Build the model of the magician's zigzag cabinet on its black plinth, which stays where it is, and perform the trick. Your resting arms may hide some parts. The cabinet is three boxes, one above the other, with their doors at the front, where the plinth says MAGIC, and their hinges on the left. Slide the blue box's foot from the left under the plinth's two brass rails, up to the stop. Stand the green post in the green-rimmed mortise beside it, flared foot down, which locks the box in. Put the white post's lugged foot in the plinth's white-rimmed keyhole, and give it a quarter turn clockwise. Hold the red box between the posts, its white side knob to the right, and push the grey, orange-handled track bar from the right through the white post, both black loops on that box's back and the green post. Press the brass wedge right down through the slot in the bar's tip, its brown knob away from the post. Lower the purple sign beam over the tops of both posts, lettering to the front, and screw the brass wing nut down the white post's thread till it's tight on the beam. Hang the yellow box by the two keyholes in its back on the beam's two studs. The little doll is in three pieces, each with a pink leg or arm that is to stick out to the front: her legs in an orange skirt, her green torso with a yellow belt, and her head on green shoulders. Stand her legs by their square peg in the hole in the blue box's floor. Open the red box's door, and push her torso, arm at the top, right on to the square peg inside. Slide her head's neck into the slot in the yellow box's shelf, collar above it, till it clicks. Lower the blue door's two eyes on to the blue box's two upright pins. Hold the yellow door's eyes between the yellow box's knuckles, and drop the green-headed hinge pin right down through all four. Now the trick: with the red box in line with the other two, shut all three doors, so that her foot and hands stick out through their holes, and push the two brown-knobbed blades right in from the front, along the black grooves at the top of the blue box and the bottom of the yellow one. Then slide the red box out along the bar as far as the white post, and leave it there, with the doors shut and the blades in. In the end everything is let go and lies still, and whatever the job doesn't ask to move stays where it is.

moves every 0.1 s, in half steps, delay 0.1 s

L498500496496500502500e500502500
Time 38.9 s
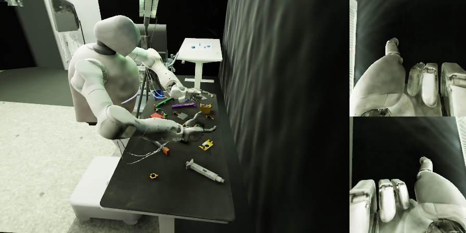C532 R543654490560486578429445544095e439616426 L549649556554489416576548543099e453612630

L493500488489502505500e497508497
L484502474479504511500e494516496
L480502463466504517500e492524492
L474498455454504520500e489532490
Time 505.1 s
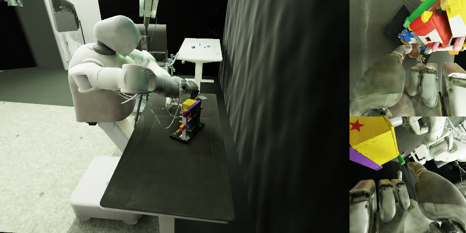C532 R521640546500576565400506493029e461577444 L509683546571552452445499417022e441617637

L500500500
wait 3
L500500500500500500521
L500500500500500500521
L500500500500500500516
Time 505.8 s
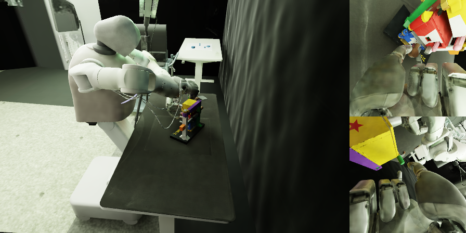C532 R521640546500576565400506493029e461577444 L509683545571552452445499417029e441617637

hold
hold
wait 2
L483474512
L467446523
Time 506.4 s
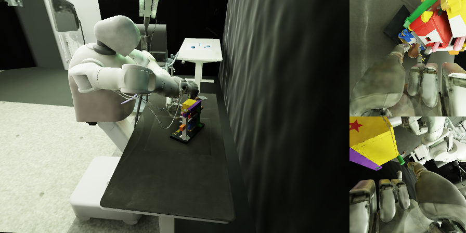C532 R521640546500576565400506493029e461577444 L508682546571552452445498417037e441616638

L480466520
L496494506
hold
hold
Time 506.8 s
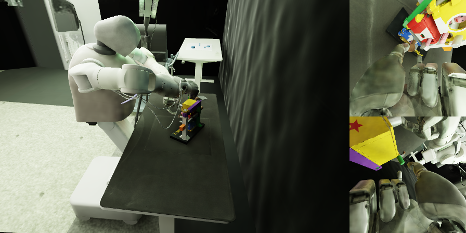C532 R521640546500576565400506493029e461577444 L505677548571552452445499417037e437611643

L503486538e481488517
L506458604e448460545
L503452617e442450547
L499478557e471474524
L498496510
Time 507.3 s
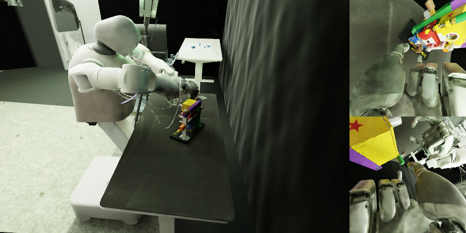C532 R521640546500576565400506493029e461577444 L506669565571552453445499417037e430606649

hold
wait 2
L510502509500498500500e500502500
L539506529501490497500e503508497
L572512556503478497500e505518491
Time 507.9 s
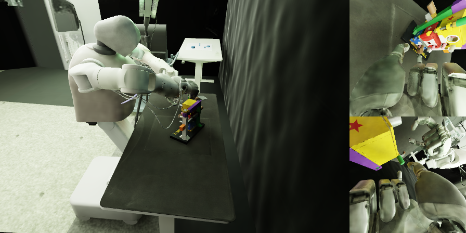C532 R521640546500576565400506493029e461577444 L508670568572552454447499415037e429606649

L597518587503468497500e505526487
L608524612501460497500e504532485
L604530633500454500500e505538481
L588538651499452503500e502540480
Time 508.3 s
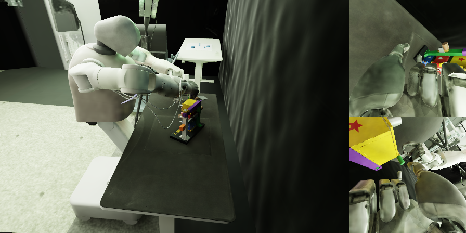C532 R521640546500576565400506493029e461577444 L529674590583551476471502404037e430612646

L564548662498450505500e499538478
L537558660497450508500e497538479
L512562648495454509500e496534480
L493562623495462509500e495528483
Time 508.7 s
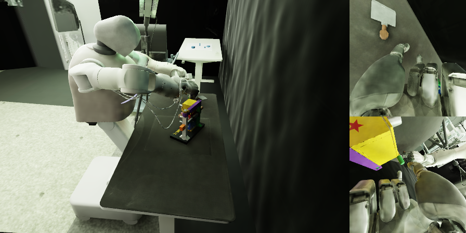C532 R521640546500576565400506493029e461577444 L541684625584555507509499400037e430619642

L485550590495470509500e496522486
L487532549496482506500e497512493
L495512518499494503500e498504496
hold
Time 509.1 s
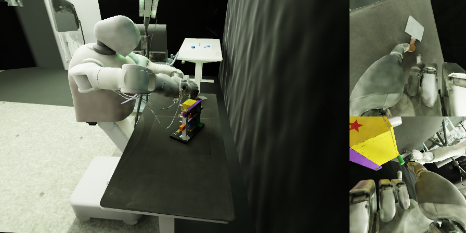C532 R521640546500576565400506493029e461577444 L538693641578559521527498404037e430623639

hold
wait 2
L504512500
L512520501
L513516499497500499500
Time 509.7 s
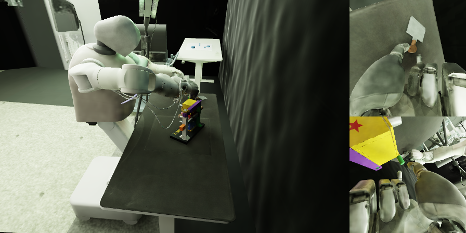C532 R521640546500576565400506493029e461577444 L539695642578559521528498404037e431624638

L513514499
L512516501
L512514501
L508508499
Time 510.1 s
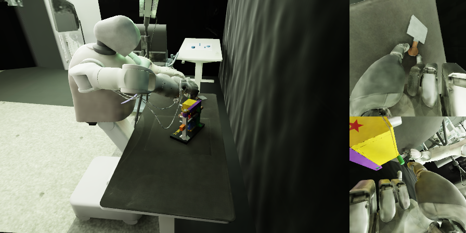C532 R521640546500576565400506493029e461577444 L541699642578559521528497404037e435626634

L505502498
hold
L502504499500500500493
L502508499500500500493
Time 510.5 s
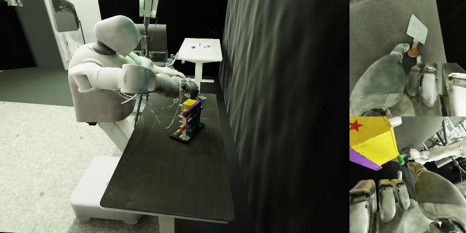C532 R521640546500576565400506493029e461577444 L542700642578559521528497404037e437626633

L501504497500500500465
L501500497500500500468
L500500500500500500479
L501500502500500500479
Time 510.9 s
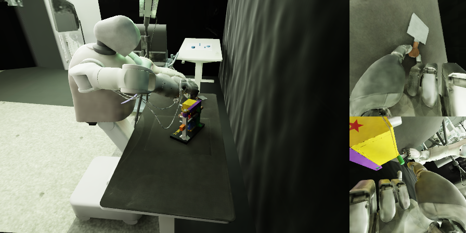C532 R521640546500576565400506493029e461577444 L542701642578560520528497404023e438626632

L501500502500500500479
L500470500
L500440500
L501460506
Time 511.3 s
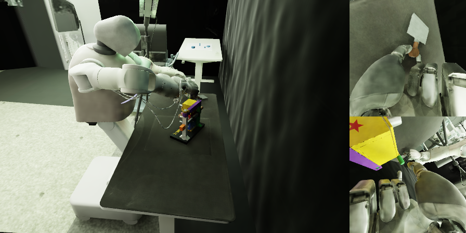C532 R521640546500576565400506493029e461577444 L543696641578560520527497404023e436625634

L500492504
hold
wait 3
L503494497501500497490e499498503
L511478480502508495490e501492506
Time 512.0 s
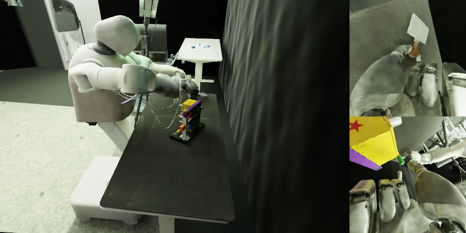C532 R521640546500576565400506493029e461577444 L543693642578559520527497404023e434624637

L519456459505518491490e503484512
L521438438508526488490e501476517
L515430419511534486490e501468522
L502426401511540486490e500462526
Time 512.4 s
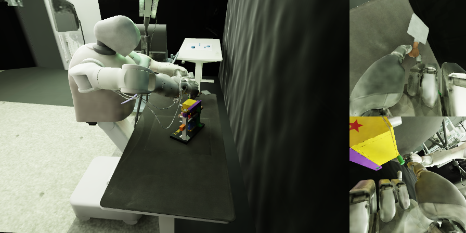C532 R521640546500576565400506493029e461577444 L547682631584553510512500401023e434620640

L484428389510544487490e497456528
L461436380510548489490e493452529
L437450377508548492490e489452529
L416462382505546496490e486450528
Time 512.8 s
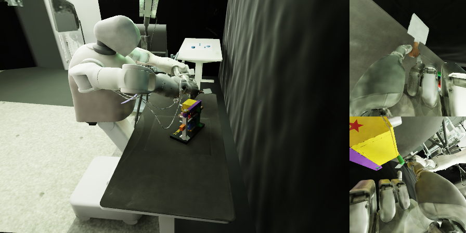C532 R521640546500576565400506493029e461577444 L541668605588545484478508403023e433610645

L395472389504546500490e482450528
L381480402502544504490e480452524
L371486415501540506490e477454521
L369490426499534507490e474458520
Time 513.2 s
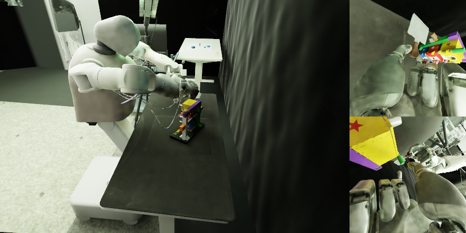C532 R521640546500576565400506493029e461577444 L517662581577546455446509416023e429600651

L375488439495530509490e474464516
L390488452495526509490e477470512
L407488462495520509490e481476511
L429490472494514507490e485482506
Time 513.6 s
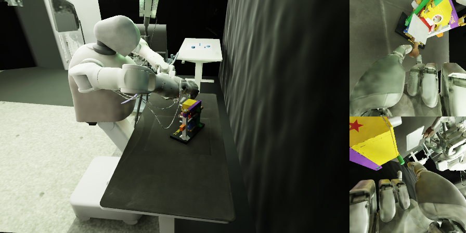C532 R521640546500576565400506493029e461577444 L494660568563549440430503429023e425593654

L461494486497508503490e491490504
L488498497e496496502
hold
hold
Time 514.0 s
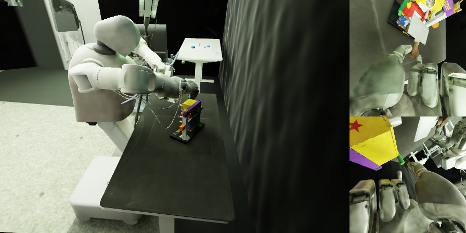C532 R521640546500576565400506493029e461577444 L484659564558549435425499433023e423591655

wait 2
L502504495e505502498
L511512484498498501490e521506493
L519522474496498502490e538510488
L523528468e550508480
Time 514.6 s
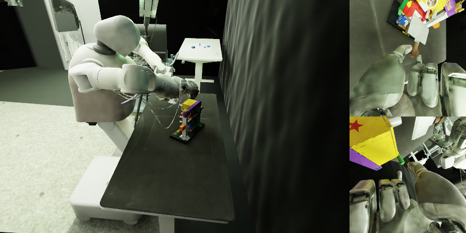C532 R521640546500576565400506493029e461577444 L485661562558549435426498433023e426592654

L526528469e554502479
L523524479503502497490e548494479
L517514488e531492486
L507504497e511498495
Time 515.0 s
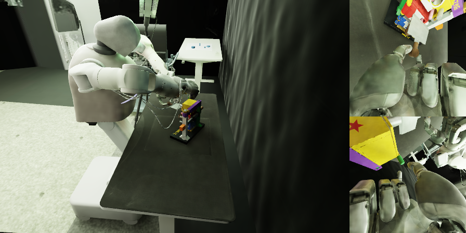C532 R521640546500576565400506493029e461577444 L490667557558549435425499433023e435592650

hold
hold
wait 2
L504500498
L505500496
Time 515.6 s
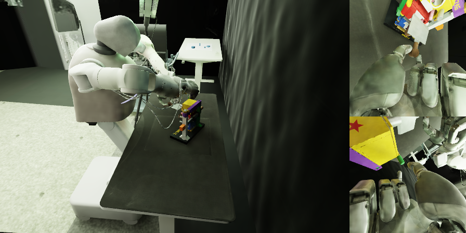C532 R521640546500576565400506493029e461577444 L491667557558549435425499433023e437592649

L507500495500498500490
L507500497
L505500496
L505500496
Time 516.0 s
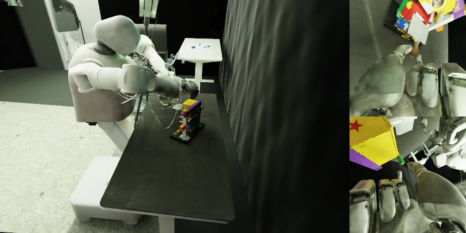C532 R521640546500576565400506493029e461577444 L492668556558549435426499433023e438592649

L507500497500498500490
L507500497e511490495
L505500496e511488495
L505498496
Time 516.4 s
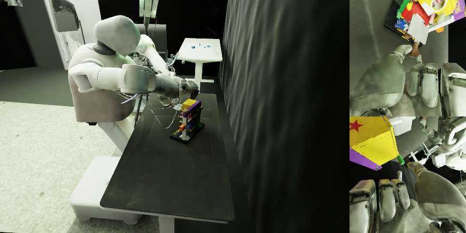C532 R521640546500576565400506493029e461577444 L493668556559549436426499432023e439591648

L505500498
L507500495
L507498495
L505498496
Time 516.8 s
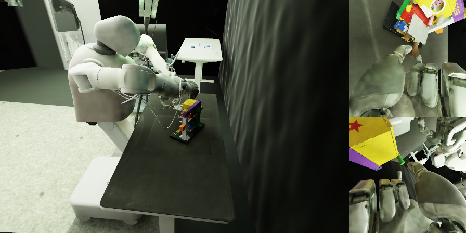C532 R521640546500576565400506493029e461577444 L494668555559549436426499432023e441591647

L505500496
L505500496
L505500496e513488494
L504500498e511486495
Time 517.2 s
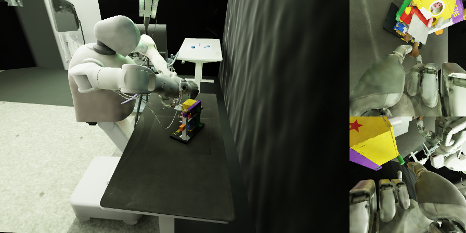C532 R521640546500576565400506493029e461577444 L495668554559549436426499432023e442591647

L505498498
L507500495
L507500495
L505498496
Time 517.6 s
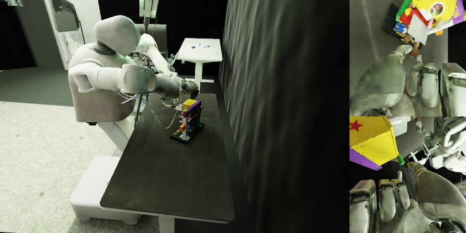C532 R521640546500576565400506493029e461577444 L496668554559549436426499432023e444590645

L505498496
L507500497
L507500497
L505500496
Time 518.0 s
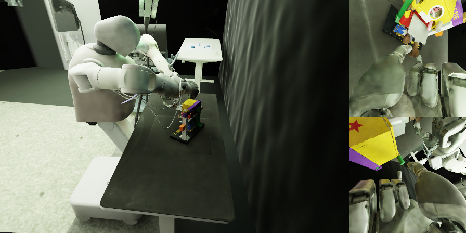C532 R521640546500576565400506493029e461577444 L498667553559549436427499432023e445590645

L503500497e508490494
L503500497e510488493
L507498495
L505498496
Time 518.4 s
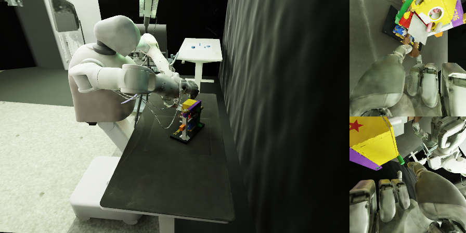C532 R521640546500576565400506493029e461577444 L499667552559549436426499432023e446588644

L505500496
L507500495
L507500495
L505500498
